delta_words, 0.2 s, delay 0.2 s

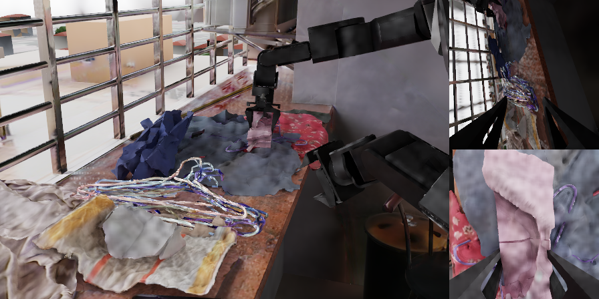R 115 427 1425, -8 97 -24, -98 -4 17, 60. L 171 357 858, -43 53 73, 42 83 -36, 62. Camera 492, 0 32 95, 100 0 0

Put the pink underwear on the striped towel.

R left 8 up 20 near 84 tipnear 1 cw 1 tipleft 1 close 40 L right 0 tipaway 0 close 1
